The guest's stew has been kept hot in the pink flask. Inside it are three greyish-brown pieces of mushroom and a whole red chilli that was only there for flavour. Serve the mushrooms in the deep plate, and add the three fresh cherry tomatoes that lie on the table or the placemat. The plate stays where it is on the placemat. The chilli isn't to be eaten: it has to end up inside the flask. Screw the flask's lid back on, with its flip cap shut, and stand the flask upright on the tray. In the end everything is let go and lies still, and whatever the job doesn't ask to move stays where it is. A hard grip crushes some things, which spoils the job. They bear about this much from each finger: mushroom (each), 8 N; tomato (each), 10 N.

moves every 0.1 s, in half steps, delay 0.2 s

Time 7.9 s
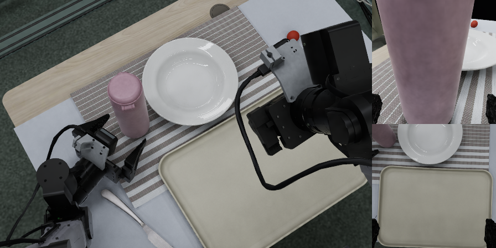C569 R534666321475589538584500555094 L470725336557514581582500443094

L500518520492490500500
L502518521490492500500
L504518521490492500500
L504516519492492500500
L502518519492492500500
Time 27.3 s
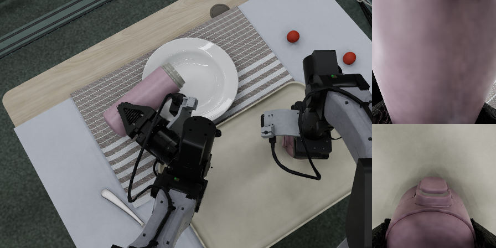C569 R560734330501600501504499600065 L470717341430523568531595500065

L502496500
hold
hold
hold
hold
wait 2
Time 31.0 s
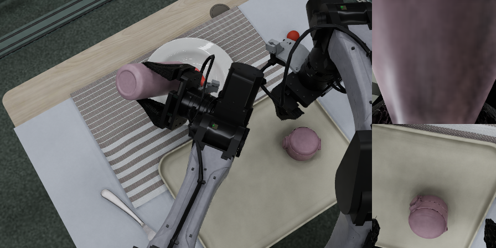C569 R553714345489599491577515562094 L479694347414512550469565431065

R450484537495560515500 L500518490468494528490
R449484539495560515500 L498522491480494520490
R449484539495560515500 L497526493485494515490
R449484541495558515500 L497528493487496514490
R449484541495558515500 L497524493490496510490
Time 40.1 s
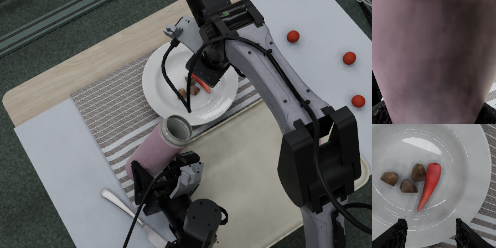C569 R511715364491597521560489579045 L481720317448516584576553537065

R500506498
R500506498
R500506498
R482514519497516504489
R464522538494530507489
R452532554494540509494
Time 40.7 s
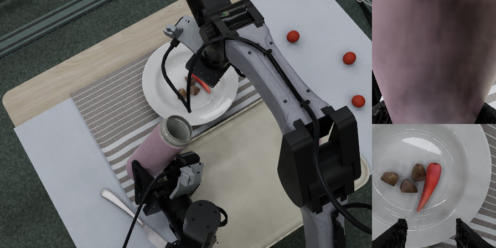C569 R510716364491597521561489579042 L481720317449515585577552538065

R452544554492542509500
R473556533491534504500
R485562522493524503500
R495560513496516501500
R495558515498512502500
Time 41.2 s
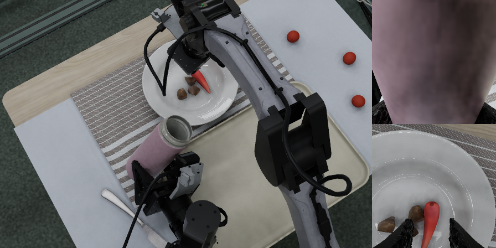C569 R502722373490597521573493568034 L481720317449515585577552538065

R494562517500508502500
R494568519500508500500
R498562512500506500500
R503554507500506500500
R508540500500506502500
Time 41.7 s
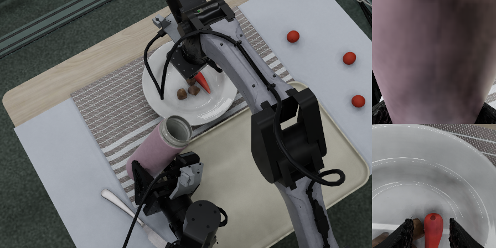C569 R502730374491598519575494566034 L481720317449515585577552538065

R511526498502508502500
R511512494502508502500
R514502491500508502500
R517502485498508502500 L500496502
R520502482496510501500
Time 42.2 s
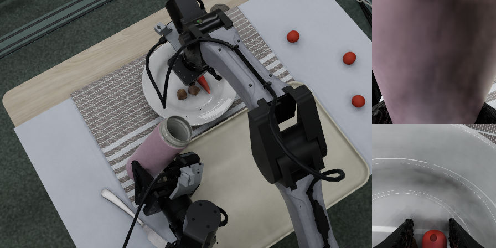C569 R502736374490597521576494565034 L481720317449515584577552537065

R523502478494510501500
R523502478494512501500
R522502482494510501500
R519502486494508499500
R517502489494508499500
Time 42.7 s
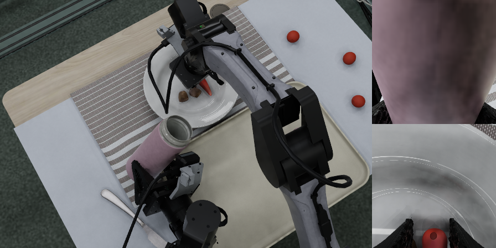C569 R503736372490597522577494563034 L481720317449515584577552537065

R515502489494508499500
R517500489494508499500
R518500489494508499500
R515500489494506499500
R510500490494504499500
R508500491
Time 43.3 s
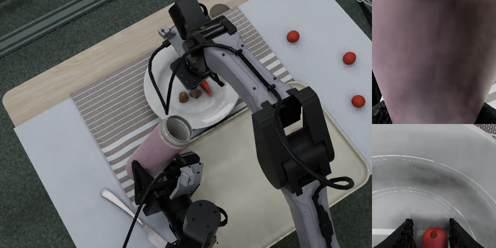C569 R503736371490597522578494562034 L481720317449515584577552537065

R508500491
R507500493
R505500497
hold
hold
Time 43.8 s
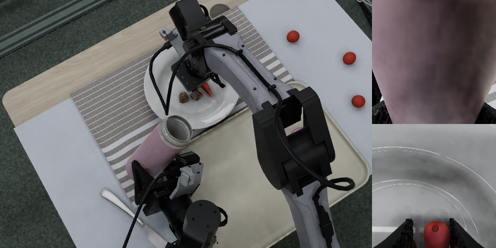C569 R504737370491598520579495561034 L481720317449515584577552537065

R501500504
R501500504
R501500504
R501498504
R501500504
R499500504
R499500504
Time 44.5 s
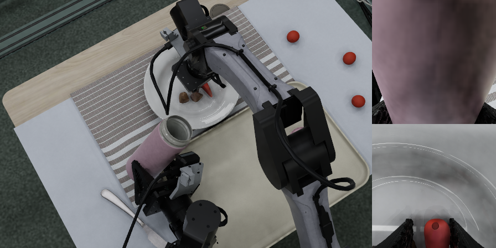C569 R504737370491598519579496561034 L481720317449515584577552537065

R499500504502498500495
R499500504502498500495
R501500504502500500495
R501498504502500498495
R501500504502500498495
R501500504502500498495
R501500504502500498495
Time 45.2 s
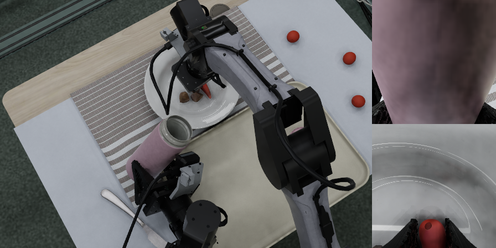C569 R504737369490598519579496561026 L481720317449515584577552537065

R501500504502500498495
R501500504502500500495
R499500504502500500495
R499500504502500500495
R500480500502500500509
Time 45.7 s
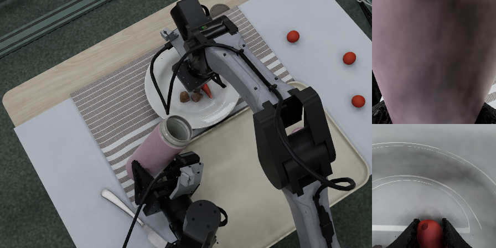C569 R505737369490598519579496561022 L481720317449515584577552537065

R502458498
R502438498
R498418500
R489398504505498505500
R483388505507496507500
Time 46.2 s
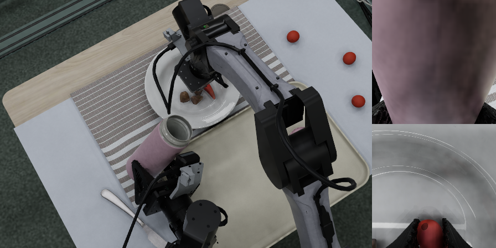C569 R507736369493598517580495560022 L481720317449515584577552537065

R484410499507496507500
R485436495505496507500
R487458493503496505500
R484466499503496505500
R484466501505496507500
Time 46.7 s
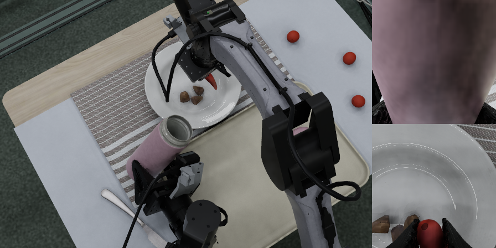C569 R507725369493598519580494560022 L481720317449515584577552537065

R481466502505496507500
R481468504505496507500
R483472505505496507500
R487482502503498505500
R493492496
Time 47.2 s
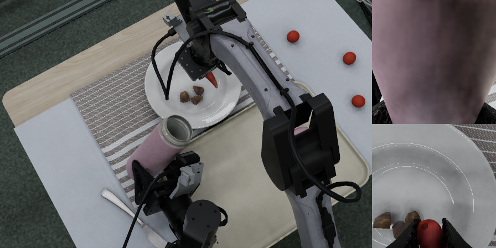C569 R507723370493598519580494560022 L481720317449515584577552537065

R493498496
R495502497
R496500499
hold
hold
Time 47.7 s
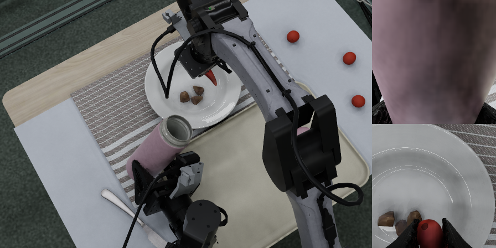C569 R506721370492598520580494560022 L481720317449515584577552537065

hold
R496470497501494515507 L512506502495504487507
R496440491502488531500 L522510504489510473500
R496442491502488529500 L520510502489510475500
R502436488501486533500 L524514501484512468500
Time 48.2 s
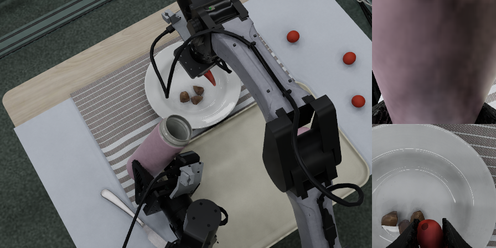C569 R505719369488597520579497561022 L481720318450517585578550537065

R503444486499484536500 L529526500479514465500
R501476484494486529500 L521532496479512471500
R498468481493484533500 L526530495478512469500
R494454480496480538500 L526530493477512465500
R493466482496482532500 L517524495479510471500
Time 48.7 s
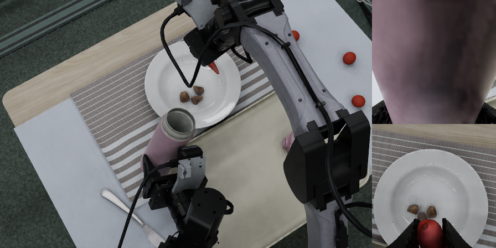C569 R505703368466591522573511567022 L487719319463530588590535526065

R488456477497482536500 L518516493478510467500
R479450471498480542500 L518514493477512463500
R459448459496476548500 L524510495474514456500
R446450452498476553500 L528508493475514454500
R432456454501476555500 L528506491473516454500
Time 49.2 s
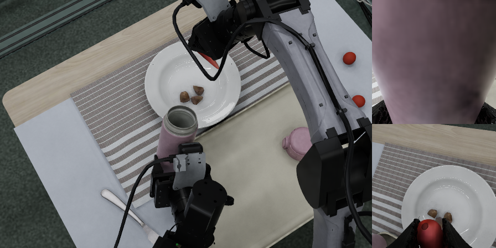C569 R503692365444581518562526574022 L493721319479546586597517515065

R423460456503476556500 L529506488473516454500
R438470475503482544500 L519508487477512465500
R432466474503482546500 L521504488479512465500
R423464466502482549500 L525500487477514463500
R438474471500486541500 L518496489482512470500
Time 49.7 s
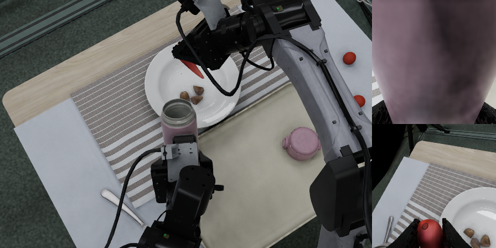C569 R494683357423562511544541580022 L498720319501559581599491505065

R442472472503486537500 L510492492488508479500
R448472475505486538500 L504494493492504488500
R461494472502490531500 L501498494495502495500
R471506474502492523500 L496498497
R486518479503494517500 L494494499
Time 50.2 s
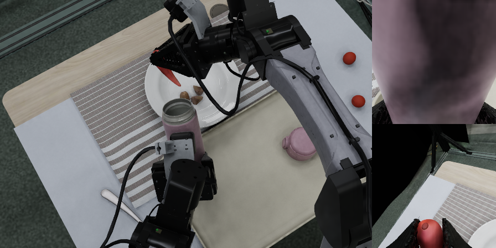C569 R486679351412546506530547583022 L501720318514564576598478501065

R498526481503496513500 L494494501
R505534476502496509500 L494492501
R509538473503496507500 L496494501
R513536476503496507500
R513534478503498507500
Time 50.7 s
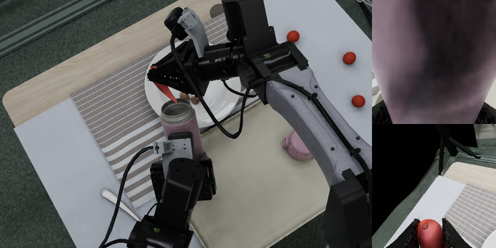C569 R485683344408540503525550583022 L501720318515565575597477501065

R510530482505498507500
R504522489505498507500
R504518493503498507500
R505516495503498505500
R508520491
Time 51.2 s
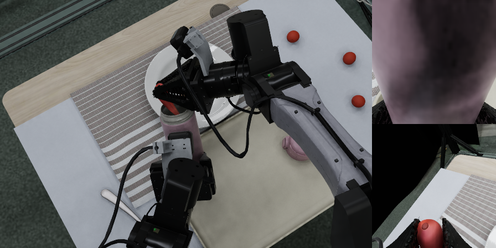C569 R486688340408539503524550583022 L501719318514565575597477501065

R508522489
R510524490
R510524492
R507520495503498505500
R506516499503498505500
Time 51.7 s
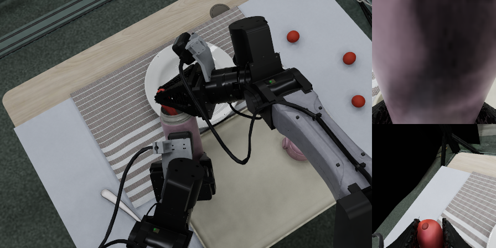C569 R487690337408539503524550583022 L501719318514565575597477501065

R506512501503498505500
R506512501
R506512501
R506514501
R504512501
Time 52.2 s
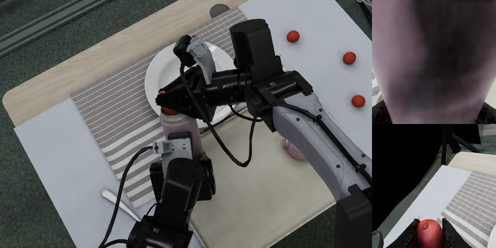C569 R488690337408539502523550583022 L501720318514565575597477501065

R502510500
R500508500
R500508500
R500508500
R500508500
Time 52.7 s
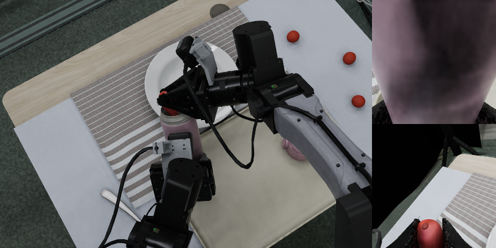C569 R488691337407536502521549585022 L501720318514565574597477501065

R500508500
R500508500
R500508500
R500508500
R500508500
R500508500
R500508500498500500540 L502498502500500498490
R500508500498500500540
R500504500498500500540
R499498504500500500534
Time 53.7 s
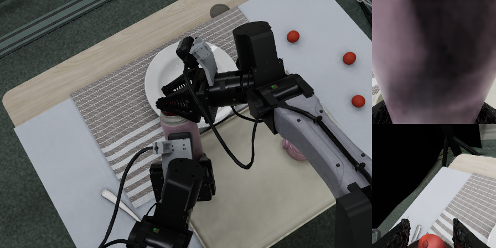C569 R488691337407536502521549585051 L501720318515565575597477501065

R499498504500500500524
R499496504500500500507
R499496504
R499496504
R499494504 L500504498
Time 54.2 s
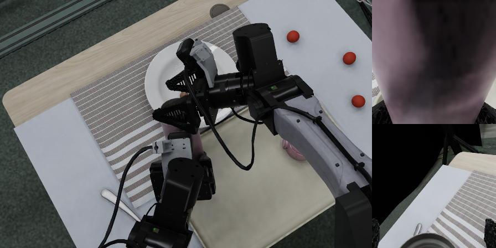C569 R488692337407537502521550584094 L501719318515564575597476501065

R499494504 L500504498
R499492504 L500506498
R499492504 L500506498
R499492504 L500506498
R513472517 L498506498
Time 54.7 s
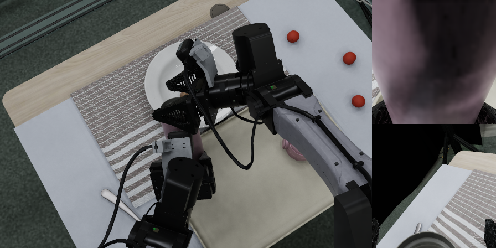C569 R488692337407537502521550584094 L501719318515564575597476501065

R525452529503500496500 L498506498
R525456526 L498506498
R537464520501494494500 L499506496
R548480514496490489500 L501506496
R546486515494490489500 L501506496
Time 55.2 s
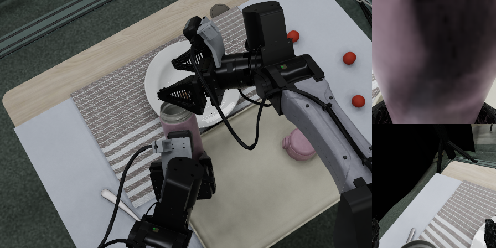C569 R492684343407537506524545586094 L501719318515564575597476501065

R559492512497490485500 L500506498
R565502503496488481500 L500506498
R559506500496488481500 L499506496
R566520495499488473500 L494492499509508508490
R572534488501488465500 L489478502517516516490
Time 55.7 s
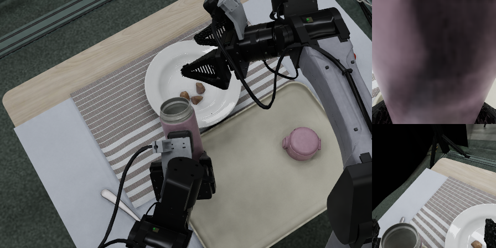C569 R501679352410544505524540588094 L501719318515564575597476501065

R572550478502488458500 L483468505526524522490
R573564470503488454500 L478460506534528523490
R570574457504488450500 L476454505540532524490
R570576457504488448500 L480448506544534523490
R573576452504488448500 L484450507546536524490
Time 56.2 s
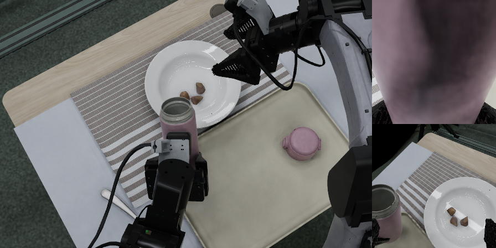C569 R515683354421562505527527593094 L498719319516561577598485491065

R579566445507488446500 L484456507548536524490
R583552441509486447500 L487462505548538524490
R585542442511486447500 L487464503548538524490
R589540443509484447500 L489468504548538524490
R592542441507482446500 L491474502548538524490
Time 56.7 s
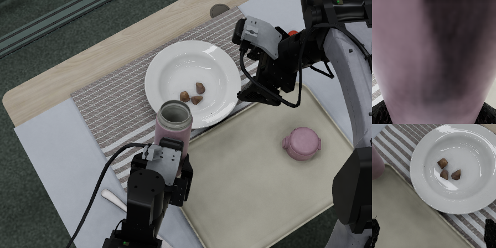C569 R528696349443582503526514596094 L492717320524549584596501472065

R594540441505480446500 L493482503546538526490
R596538438503480445500 L494494499543540527490
R596532438501480445500 L496500497540540526490
R594528441500480449500 L499500494538538526490
R571518453500484459500 L506498489531530520490
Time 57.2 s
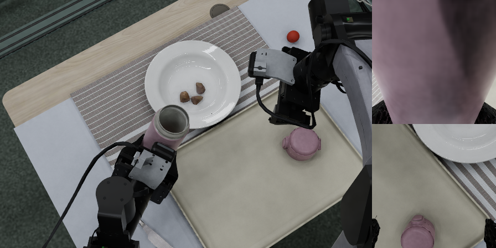C569 R542704342467594502519504598094 L487713322533533588589520459065

R561520459501486465500 L511496488529530518490
R553522462500488469500 L511498488527528518490
R550524463499490473500 L506504489525526517490
R539514471500494480500 L506506489520520512490
R531514478501496484500 L508502491518518512490
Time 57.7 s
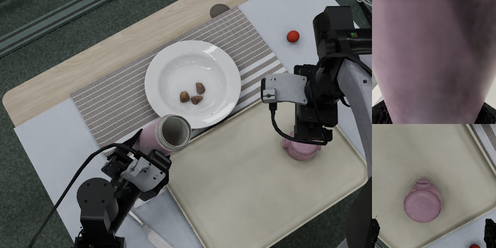C569 R554709334490599499508502600094 L485711323545523586577539450065

R523516478501496486500 L508498491518518510490
R521518478500498488500 L506500493516516509490
R519516477500498490500 L503500495516514509490
R517514479502498490500 L505500497517514507490
R517514479502498490500 L506496499517514507490
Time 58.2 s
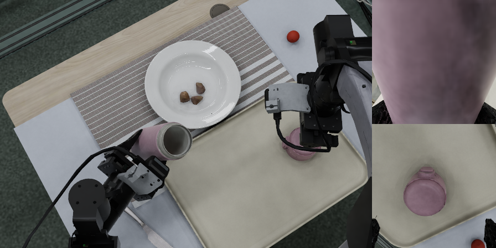C569 R557713333496600498505502600094 L484711323550520584571546447065

R517514479502500490500 L504496499517514507490
R516510481502500492500 L504494499513510507490
R514504482500500492500 L504496499511508504490
R512500482500500492500 L506498499509506504490
R512498480499502494500 L506498499508506502490
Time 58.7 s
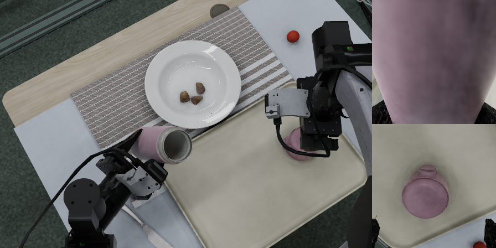C569 R558716332498600499504501600094 L484711323554517583567551446065

R510498480499502494500 L504500499508506502490
R510498482499500494500 L504500499506504501490
R507498483
R507500487
R504502491
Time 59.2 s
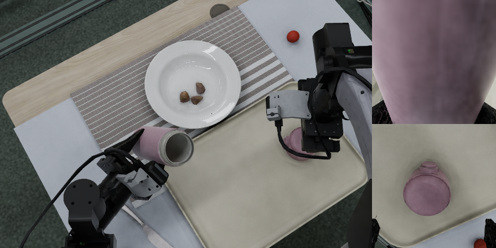C569 R559716332500600499504501600094 L485711322556515582565554446065

R501502494 L500504498
L498506498
L498506498
L498506498
R498526498500502500500 L498506498
R499550496 L498506498
R498562500 L498506498
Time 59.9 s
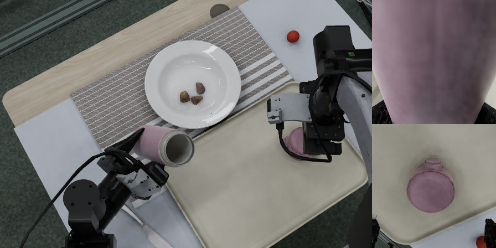C569 R560716330501600499504501600094 L485710323556514582564555447065

R498558512504504501500 L500506498
R498538522508504502500 L500506498
R496536522506504501500 L500506498
R496538518 L500506498
R498542512 L500506498
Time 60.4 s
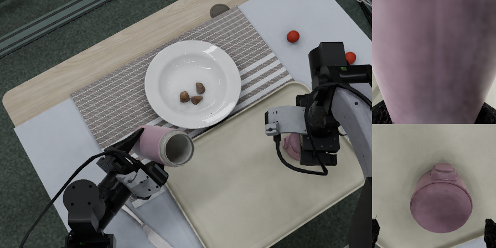C569 R560725328502600498504502600094 L485710323556514582564555447065

R496536509 L500504498
R496536509 L500504498
R496534509 L500504498
R496538507 L500504498
R497538505 L500504498
